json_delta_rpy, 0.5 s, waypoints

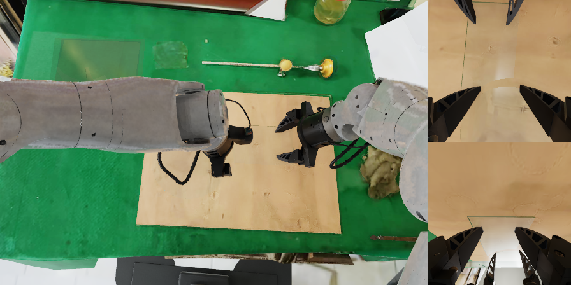R 445 -172 18, -1 51 -86, -100 -5 -1, 60. L 410 -42 19, 7 -21 -97, -99 -14 -5, 85. Camera 190 -35 750, 31 3 -95, 8 -100 0

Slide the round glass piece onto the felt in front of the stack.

{"right": {"position": {"x": -1.8, "y": -1.7, "z": -0.8}, "rotation": {"roll": -0.5, "pitch": 0.4, "yaw": -0.3}}, "left": {"position": {"x": 0.2, "y": 15.8, "z": -1.7}, "rotation": {"roll": 0.9, "pitch": 0.0, "yaw": 0.4}, "grip": 0.95}}
